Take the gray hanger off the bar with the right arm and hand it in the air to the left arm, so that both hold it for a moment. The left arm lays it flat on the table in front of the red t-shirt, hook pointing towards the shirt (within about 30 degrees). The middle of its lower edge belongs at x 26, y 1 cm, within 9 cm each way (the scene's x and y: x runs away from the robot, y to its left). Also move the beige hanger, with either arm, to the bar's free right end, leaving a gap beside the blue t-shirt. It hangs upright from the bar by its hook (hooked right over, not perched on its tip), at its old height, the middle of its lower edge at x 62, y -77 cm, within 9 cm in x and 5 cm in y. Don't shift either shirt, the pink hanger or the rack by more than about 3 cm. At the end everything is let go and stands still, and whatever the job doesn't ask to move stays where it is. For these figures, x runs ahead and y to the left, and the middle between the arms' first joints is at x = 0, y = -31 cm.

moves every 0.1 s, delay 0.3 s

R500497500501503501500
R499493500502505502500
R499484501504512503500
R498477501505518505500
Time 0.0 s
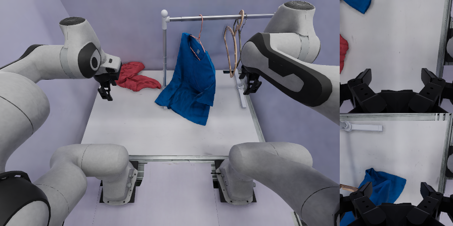C560 R583632362500600504501504400085e585557239 L428640358498600500501500400085e432556239

R498470500507523507500
R498467499507525508500
R497466497507527508500
R497465496507527508500
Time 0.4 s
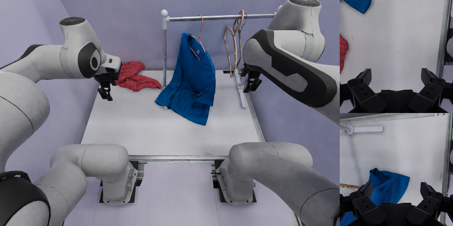C560 R582628363498600508490508401085e584558238 L428640358498600500501500400085e432556239

R496466496507528508500
R496466496507528508500
R496467496506528508500
R497467496506527508500
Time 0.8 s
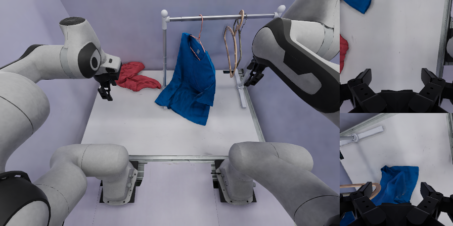C560 R582618364493598518465514408085e582561233 L428640358498600500501500400085e432556239

R497468498506527508500
R497468500507528508500
R496470505507528508500
R495472509507528508500
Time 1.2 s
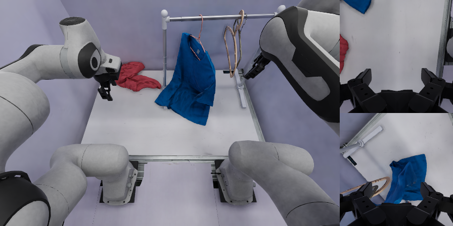C560 R581608364491596528440517422085e577565228 L428640358498600500501500400085e432556239

R495474516507528508500
R496476523507528508500
R496478530508528508500
R496479534508528508500
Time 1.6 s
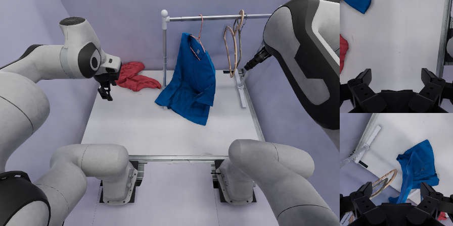C560 R580598366493593537421517442085e571567226 L428640358498600500501500400085e432556239

R496481538508527509500
R496481539507527509500
R496481540507527509500
R496480541507528509500
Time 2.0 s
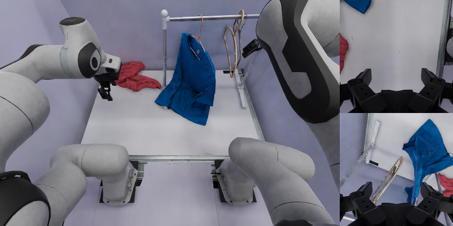C560 R579591372497589546407514466085e565567229 L428640358498600500501500400085e432556239

R496480540507527509500
R496481538507526508500
R497484532506521507500
R498488526505516506500
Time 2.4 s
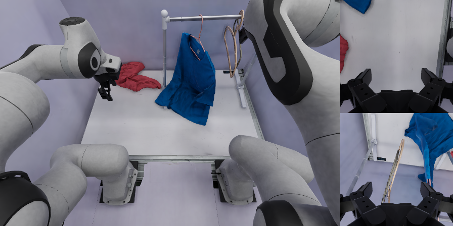C560 R577586382503585552401508493085e559565235 L428640358498600500501500400085e432556239

R499492518503510504500
R500496512502506503500
R500498508502503502500
R500499506501502502500
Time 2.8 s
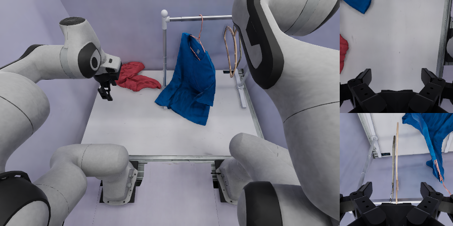C560 R576581390509582556401502513085e554563240 L428640358498600500501500400085e432556239

R500500506
R500500505
R500500505
R500500504
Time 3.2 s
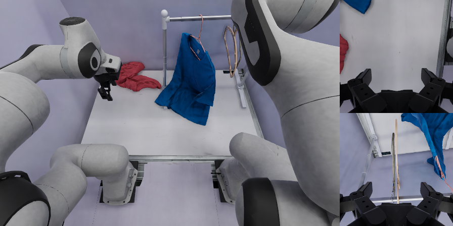C560 R576580391510582556401501515085e553562242 L428640358498600500501500400085e432556239

R500500502
hold
hold
hold
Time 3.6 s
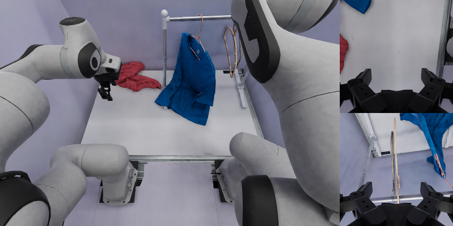C560 R576580392509582556401500517085e553562243 L428640358498600500501500400085e432556239

hold
R502507504499500500492
R503514508498500500492
R507526515496500500477
R510536521495499501481
R512541523494499501486
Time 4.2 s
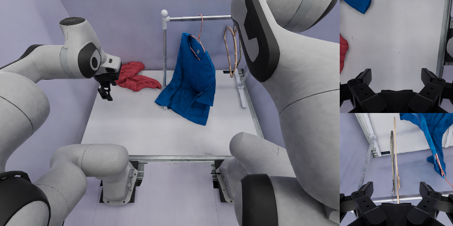C560 R576581393509582556401500517079e553561243 L428640358498600500501500400085e432556239

R512544525494499501477
R512545525494498500482
R511544524494498500486
R510543522495498499489
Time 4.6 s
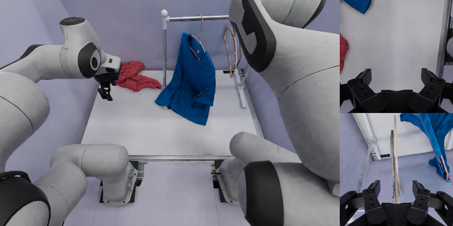C560 R578589398508585552401499517056e555558249 L428640358498600500501500400085e432556239

R509542521496497499493
R507530514497497498493
R506526510498497497500
R506522508499497497500
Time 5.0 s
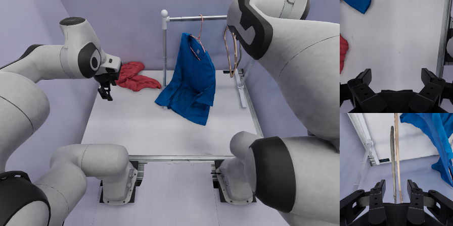C560 R580601406506587548402498518036e558554258 L428640358498600500501500400085e432556239

R505516504500498496500
R505511501500498496500
R504507499499498496500
R504505497499498496500
